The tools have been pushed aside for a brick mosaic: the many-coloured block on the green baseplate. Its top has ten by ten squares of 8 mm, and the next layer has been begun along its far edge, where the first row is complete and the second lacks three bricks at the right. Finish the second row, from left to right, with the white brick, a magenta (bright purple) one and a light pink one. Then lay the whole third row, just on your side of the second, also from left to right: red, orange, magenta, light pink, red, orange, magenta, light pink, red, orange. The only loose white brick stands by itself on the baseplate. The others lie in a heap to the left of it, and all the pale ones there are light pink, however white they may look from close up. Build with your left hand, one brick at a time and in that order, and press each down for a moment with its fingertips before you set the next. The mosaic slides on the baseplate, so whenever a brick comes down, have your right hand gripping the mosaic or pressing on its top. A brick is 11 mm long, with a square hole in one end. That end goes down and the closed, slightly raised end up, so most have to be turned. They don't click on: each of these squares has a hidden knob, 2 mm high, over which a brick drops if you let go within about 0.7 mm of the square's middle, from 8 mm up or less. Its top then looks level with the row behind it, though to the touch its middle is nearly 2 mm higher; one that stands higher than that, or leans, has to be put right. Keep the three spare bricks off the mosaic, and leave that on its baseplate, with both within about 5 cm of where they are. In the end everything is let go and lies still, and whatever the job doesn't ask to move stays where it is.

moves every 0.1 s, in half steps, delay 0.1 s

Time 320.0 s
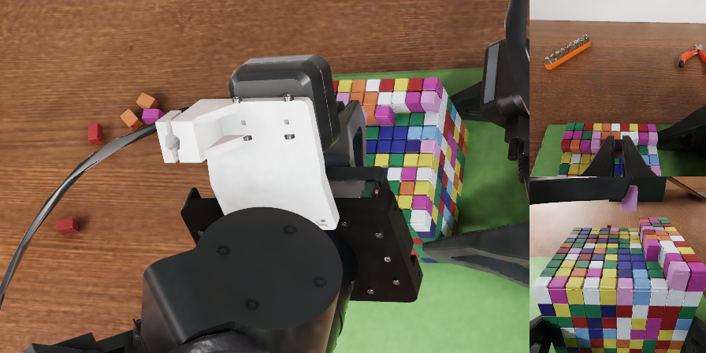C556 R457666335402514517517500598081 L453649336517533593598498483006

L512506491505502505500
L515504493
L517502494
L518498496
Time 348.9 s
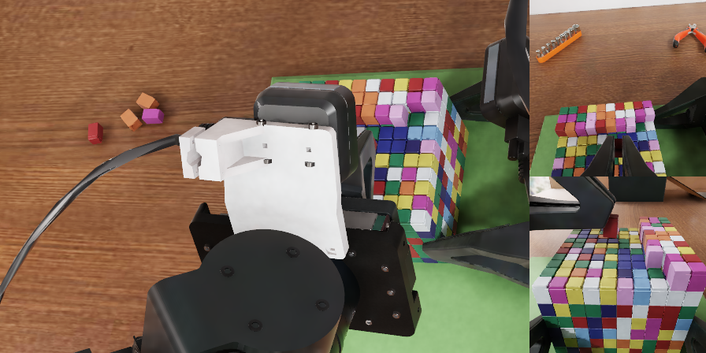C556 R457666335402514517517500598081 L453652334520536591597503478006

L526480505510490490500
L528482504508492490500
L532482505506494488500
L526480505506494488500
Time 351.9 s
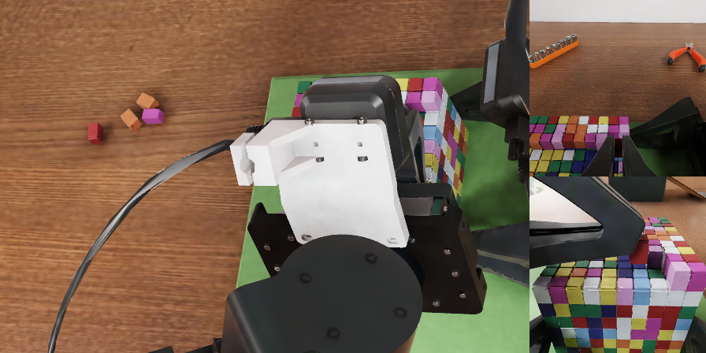C556 R457666335402514517517500598081 L458653336517530594599498483006

L498504502
hold
hold
hold
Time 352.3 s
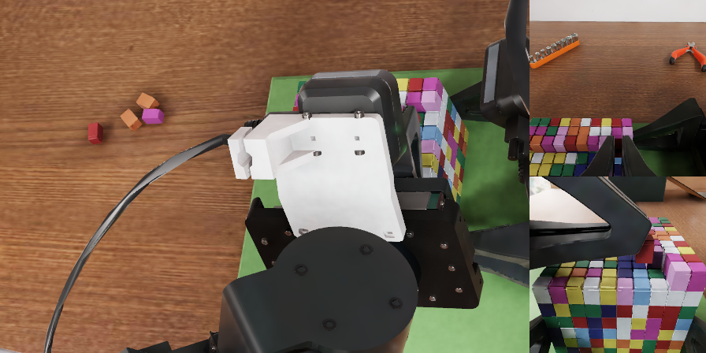C556 R457666335402514517517500598081 L458654336517531594598499483006

hold
L498502502
L499504504
L497504507
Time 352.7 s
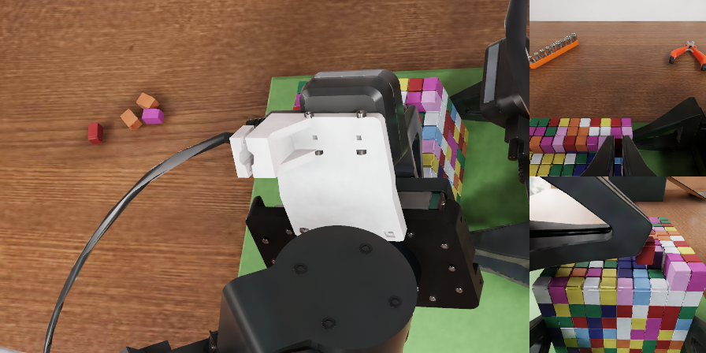C556 R457666335402514517517500598081 L458654337517531594598499482006

L500504508
L500502508
L501502506
L503500505
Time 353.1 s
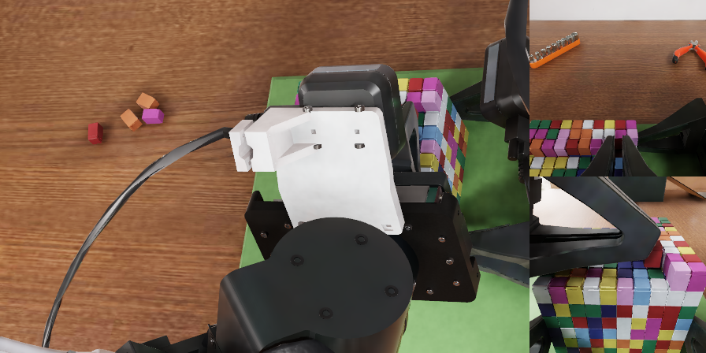C556 R457666335402514517517500598081 L458655338517531594598499483006

L503500505
L503500503
L503502503
L502500502
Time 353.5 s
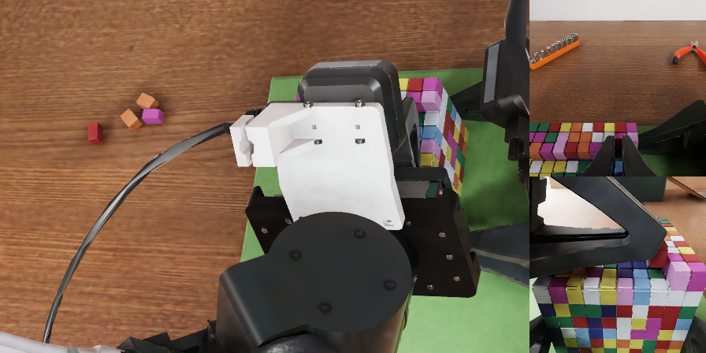C556 R457666335402514517517500598081 L458655338517531594598499483006

hold
hold
hold
L500500500500500500526
L498500500500500500526
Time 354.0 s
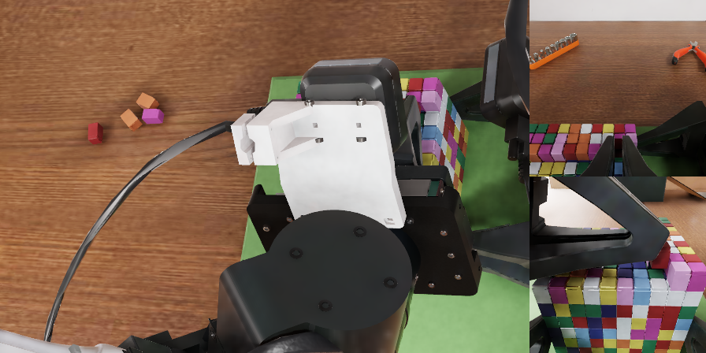C556 R457666335402514517517500598081 L458655339517531593598499482018

L498500500500500500514
hold
hold
hold
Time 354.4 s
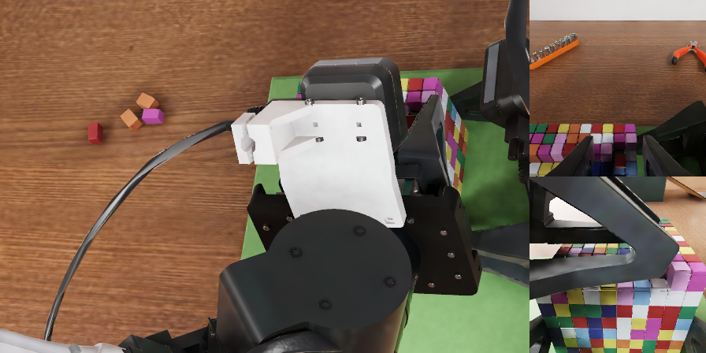C556 R457666335402514517517500598081 L458655339517531593598499482031

L502466500505500493500
L508430498507500486500
L505416495507500486500
L505410493505500487500
L503442487494502493500
L502466481485502497500
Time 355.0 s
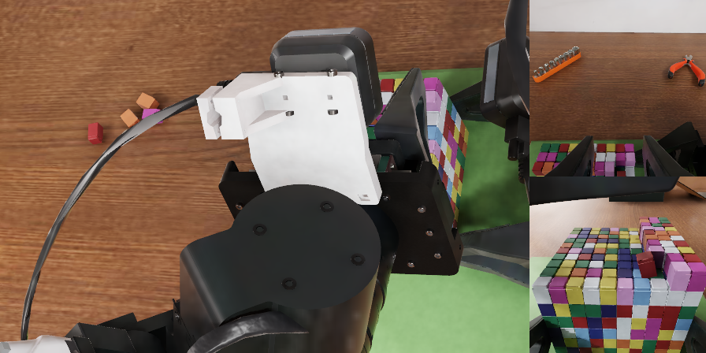C556 R457666335402514517517500598081 L457647338517531593598499482031

L508484480483500496500
L513490483486500491500
L515494482485500489500
L514496480485502489500
